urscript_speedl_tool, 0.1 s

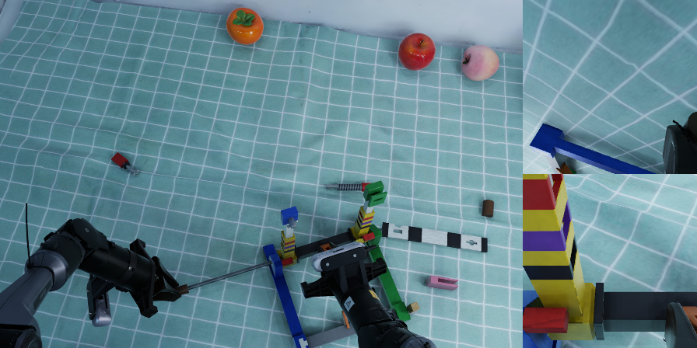R 119 949 281, -25 57 78, 95 1 31, 16. L -157 962 217, 56 82 -14, -28 35 89, 16. Camera 1022, 0 91 42, 100 0 0

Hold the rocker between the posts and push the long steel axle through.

speedl(in_tool([0.000, 0.000, 0.000, 0.00, 0.00, 0.00]), a=5) # right
rq_move(255) # right
speedl(in_tool([-0.026, 0.005, 0.013, 0.00, 0.00, 0.00]), a=5) # left
rq_move(255) # left
